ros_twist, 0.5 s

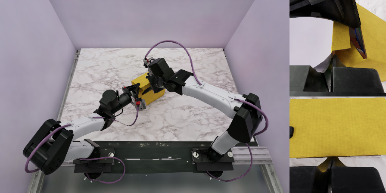R 318 -2 183, 57 35 -74, 54 -84 1, 0. L 312 73 200, 62 -79 -4, -39 -27 -88, 2. Camera -107 49 848, 48 -1 -88, -1 -100 0

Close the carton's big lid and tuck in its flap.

right_twist: {linear: {x: 0.000, y: 0.000, z: -0.001}, angular: {x: 0.00, y: 0.00, z: 0.00}}
right_gripper: {position: 0.000}
left_twist: {linear: {x: 0.003, y: 0.003, z: 0.000}, angular: {x: 0.00, y: 0.02, z: 0.03}}
left_gripper: {position: 0.000}
